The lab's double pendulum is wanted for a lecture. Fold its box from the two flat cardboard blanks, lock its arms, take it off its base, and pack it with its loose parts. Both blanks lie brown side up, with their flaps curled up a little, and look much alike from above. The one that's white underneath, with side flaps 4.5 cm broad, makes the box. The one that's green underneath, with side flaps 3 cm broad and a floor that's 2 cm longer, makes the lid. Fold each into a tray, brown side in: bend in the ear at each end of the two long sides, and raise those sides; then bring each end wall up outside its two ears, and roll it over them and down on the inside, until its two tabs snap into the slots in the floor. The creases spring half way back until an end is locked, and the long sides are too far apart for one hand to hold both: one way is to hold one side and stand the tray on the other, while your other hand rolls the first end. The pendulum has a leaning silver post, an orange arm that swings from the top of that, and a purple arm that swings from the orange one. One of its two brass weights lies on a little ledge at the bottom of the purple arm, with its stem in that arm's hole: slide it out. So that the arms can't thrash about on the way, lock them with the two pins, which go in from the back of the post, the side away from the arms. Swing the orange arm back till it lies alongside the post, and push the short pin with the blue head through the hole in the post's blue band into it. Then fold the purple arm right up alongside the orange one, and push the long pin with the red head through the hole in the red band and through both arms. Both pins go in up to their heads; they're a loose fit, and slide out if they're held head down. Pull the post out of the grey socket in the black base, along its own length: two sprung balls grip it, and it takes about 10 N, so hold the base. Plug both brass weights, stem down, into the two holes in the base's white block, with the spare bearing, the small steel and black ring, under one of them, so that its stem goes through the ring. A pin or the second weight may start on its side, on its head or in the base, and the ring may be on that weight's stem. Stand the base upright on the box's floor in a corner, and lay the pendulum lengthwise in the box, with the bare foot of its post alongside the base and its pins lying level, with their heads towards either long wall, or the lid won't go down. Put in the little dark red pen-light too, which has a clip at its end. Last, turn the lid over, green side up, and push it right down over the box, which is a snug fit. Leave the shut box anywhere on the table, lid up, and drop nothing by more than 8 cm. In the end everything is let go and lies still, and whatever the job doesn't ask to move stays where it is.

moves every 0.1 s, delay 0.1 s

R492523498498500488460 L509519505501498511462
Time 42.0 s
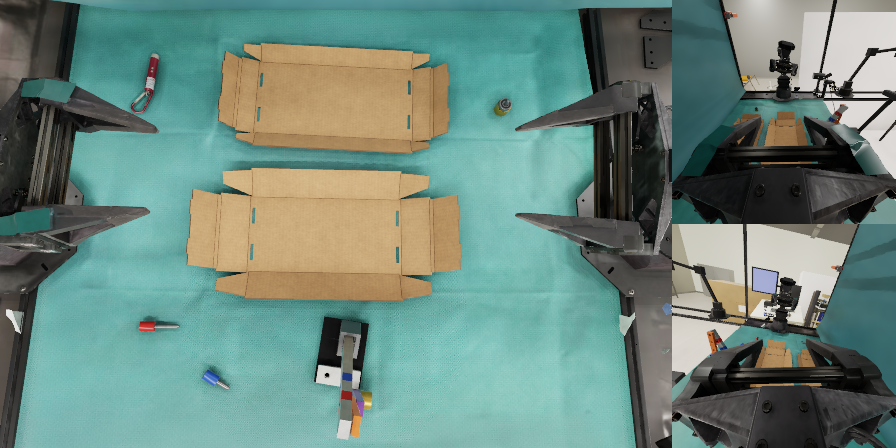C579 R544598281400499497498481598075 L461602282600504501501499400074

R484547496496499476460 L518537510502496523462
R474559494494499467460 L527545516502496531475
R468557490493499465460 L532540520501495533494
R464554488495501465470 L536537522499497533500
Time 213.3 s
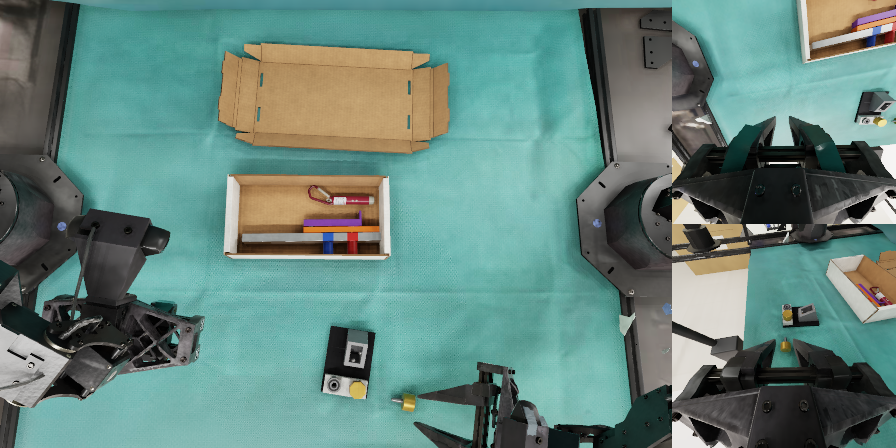C579 R531659220414550512516503599029 L451645249502599517599501484021

R500502501
hold
hold
hold
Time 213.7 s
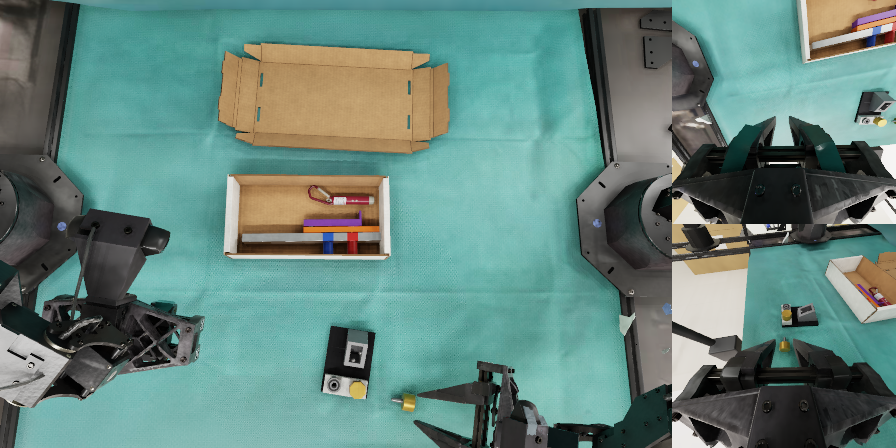C579 R531660220414550512516502599029 L451645249502599517599501484021

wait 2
R498507501500500500516
R496513501500501500516
R495515501499501500510
R494513501
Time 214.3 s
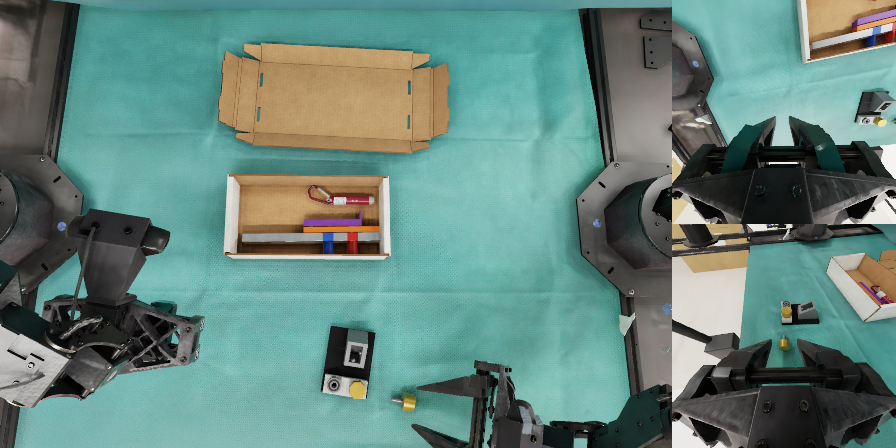C579 R531664220415550513515501599045 L451645249502599517599501484021

R494510500
R493507501499502500500
R493506500
R494503500
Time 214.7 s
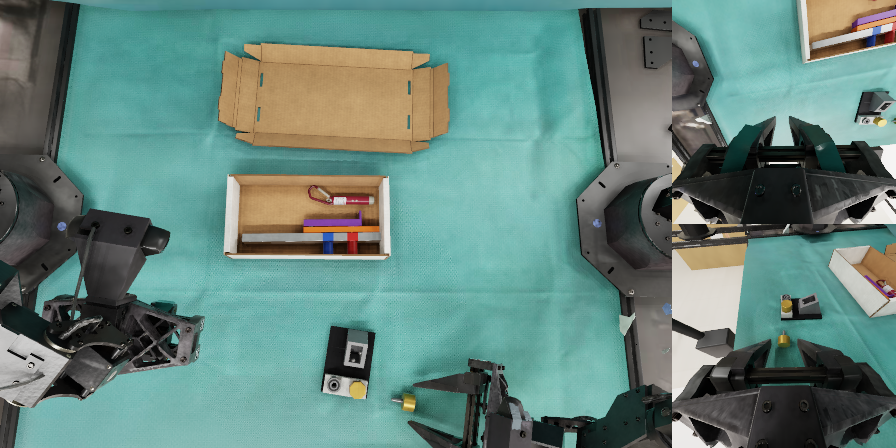C579 R530668220415551513515500599045 L451645249502599517599501484021

R494503500
R494504500
R493504500
R494501500
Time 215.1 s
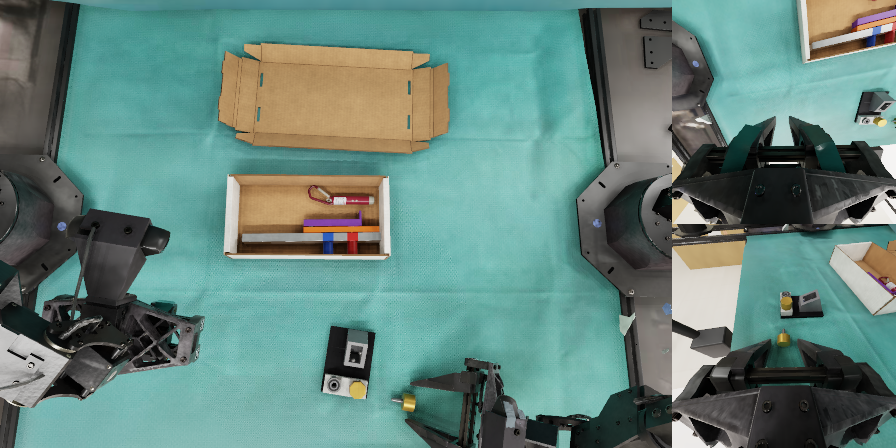C579 R530670220415551513515500599045 L451645249502599517599501484021

R494499499
R495498500
R495498500
R496498500
R496497501
R497498501
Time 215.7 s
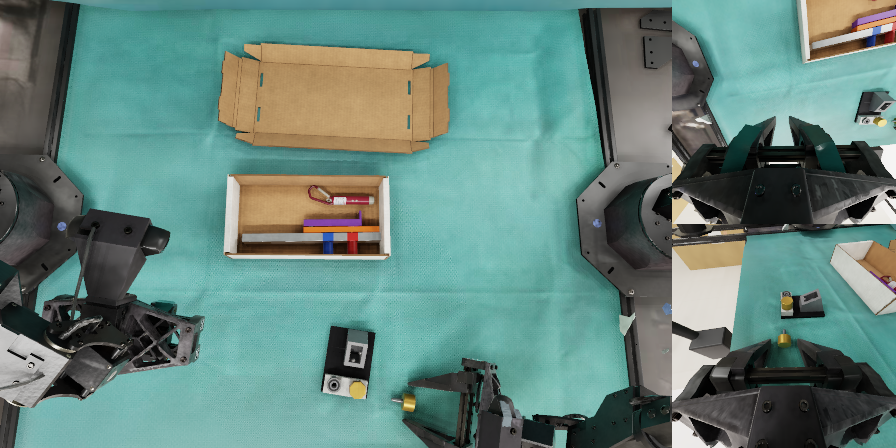C579 R529670220415551513516501599045 L451645249502599517599501484021

R498499500
hold
hold
hold
